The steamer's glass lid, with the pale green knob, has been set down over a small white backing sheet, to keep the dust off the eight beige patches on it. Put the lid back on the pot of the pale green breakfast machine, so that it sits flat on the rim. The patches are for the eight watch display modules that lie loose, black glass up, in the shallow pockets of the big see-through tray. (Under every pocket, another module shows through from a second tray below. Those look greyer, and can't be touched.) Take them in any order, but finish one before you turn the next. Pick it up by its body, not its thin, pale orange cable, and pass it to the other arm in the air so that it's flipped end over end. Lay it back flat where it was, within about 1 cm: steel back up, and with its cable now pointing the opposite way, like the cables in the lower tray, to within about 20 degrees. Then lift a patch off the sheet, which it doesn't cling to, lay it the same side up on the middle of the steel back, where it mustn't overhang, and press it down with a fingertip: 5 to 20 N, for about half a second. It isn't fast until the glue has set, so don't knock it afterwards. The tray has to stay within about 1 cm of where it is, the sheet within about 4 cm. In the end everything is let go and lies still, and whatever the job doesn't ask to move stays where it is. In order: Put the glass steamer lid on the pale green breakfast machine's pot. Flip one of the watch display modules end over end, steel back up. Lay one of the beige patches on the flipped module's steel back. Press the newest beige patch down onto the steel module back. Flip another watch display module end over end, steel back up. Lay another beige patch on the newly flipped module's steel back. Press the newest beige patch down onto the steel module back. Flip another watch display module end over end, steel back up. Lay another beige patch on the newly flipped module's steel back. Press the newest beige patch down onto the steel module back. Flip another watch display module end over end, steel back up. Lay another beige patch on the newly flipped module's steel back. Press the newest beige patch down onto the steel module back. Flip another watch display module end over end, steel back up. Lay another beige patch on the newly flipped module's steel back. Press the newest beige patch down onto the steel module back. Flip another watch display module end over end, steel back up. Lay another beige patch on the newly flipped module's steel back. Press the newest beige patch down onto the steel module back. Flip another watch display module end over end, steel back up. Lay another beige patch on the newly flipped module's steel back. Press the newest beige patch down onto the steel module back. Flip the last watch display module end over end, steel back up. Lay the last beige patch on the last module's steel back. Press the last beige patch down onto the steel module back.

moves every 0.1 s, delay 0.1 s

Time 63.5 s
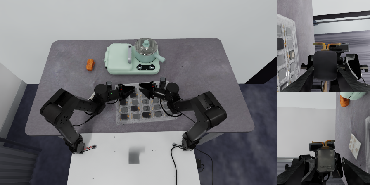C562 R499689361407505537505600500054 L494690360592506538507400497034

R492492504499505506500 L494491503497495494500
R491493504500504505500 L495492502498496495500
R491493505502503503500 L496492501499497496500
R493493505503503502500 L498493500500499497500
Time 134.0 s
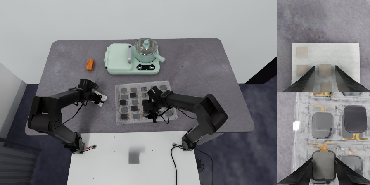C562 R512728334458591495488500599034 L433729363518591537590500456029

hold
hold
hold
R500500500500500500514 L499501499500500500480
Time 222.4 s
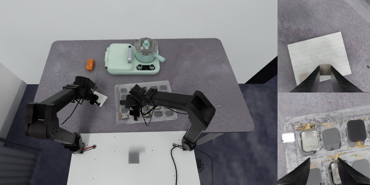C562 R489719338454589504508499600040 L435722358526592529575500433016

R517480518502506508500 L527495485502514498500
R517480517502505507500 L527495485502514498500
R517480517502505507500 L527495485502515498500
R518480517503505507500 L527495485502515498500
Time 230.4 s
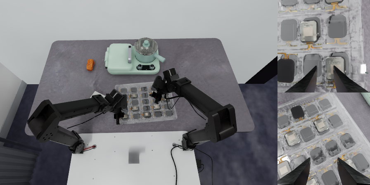C562 R518702359443579523537500593040 L479719335541590515509513401024

L488499517496499501500
L486503523495499500500
L487503521494500500500
L489502520495500499500
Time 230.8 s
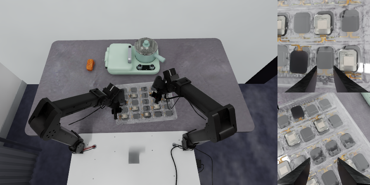C562 R518702359443579523537500593040 L475719342540591513512509401024

L490503516495501499500
L492502512496501499500
L496501506497501499500
L498500504497501499500
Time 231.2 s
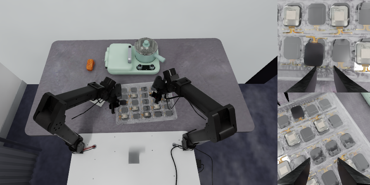C562 R518702359443579523537500593040 L471720349540591509513505401024

L497501505497501499500
L496501506
L497501505
L498500505497501499500
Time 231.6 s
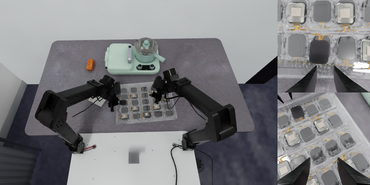C562 R518702359443579523537500593040 L469720352540591508513503401024

L497501505497500499500
L497501503
hold
hold
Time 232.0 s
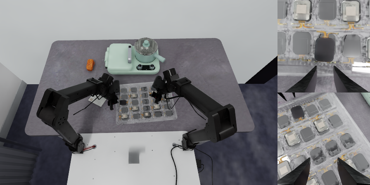C562 R518702359443579523537500593040 L468720354540591507514502401024

hold
hold
hold
hold
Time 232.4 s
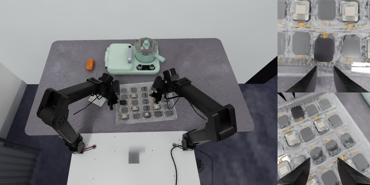C562 R518702359443579523537500593040 L468720353541591506513500401024

hold
L506505502499503500519
L511509503499505500519
L510508501500505500511
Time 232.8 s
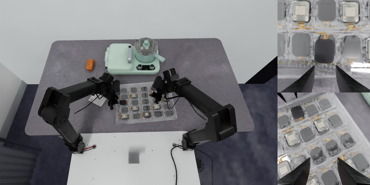C562 R518702359443579523537500593040 L470722354541591503511499401041

L509507501501504500500
L508507502501503499500
L508507502501503500500
L507505502
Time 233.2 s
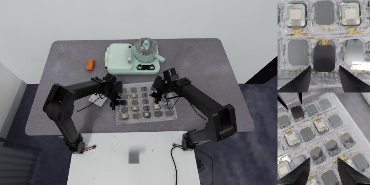C562 R518702359443579523537500593040 L472725354541591501506499400042

L505506501
L502507501
L502508501
L501507500
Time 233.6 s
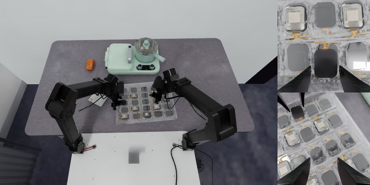C562 R518702359443579523537500593040 L473727355541591502506499400042

L501504499
L500502499
L500502499
L500502499
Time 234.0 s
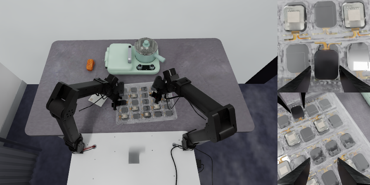C562 R518702359443579523537500593040 L474728355541591502505500400042

L500502499
hold
hold
hold
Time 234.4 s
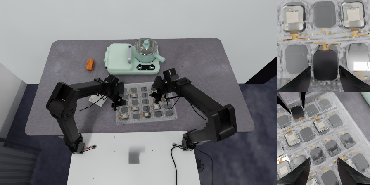C562 R518702359443579523537500593040 L474728355541591502505500400042

R500500500500500500515 L499501500500500500485
R500500500500500500515 L499501500500500500485
R500500500500500500508 L499501500500500500491
L499501500500500500494
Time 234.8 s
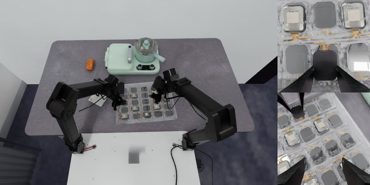C562 R518702359443579523537500593054 L474728355541591502505500400034

L499501500500500500494
L499500500500500500494
R497498500496503505500 L500497500500500500504
R494496500492505510500 L500494500
R492495501490507513500 L501484500495496496500
R491494501490508513500 L503474500490491490500
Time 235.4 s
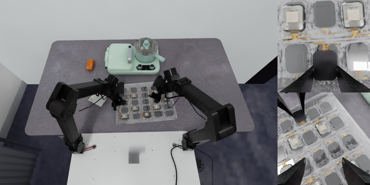C562 R517701359437575520541511590054 L473727354541591501506498400034

R491494501489508513500 L508472501488488486500
R492496500488508513500 L511477499486487485500
R493497499488508513500 L511480499486487485500
R492497500488508513500 L511480501486487484500
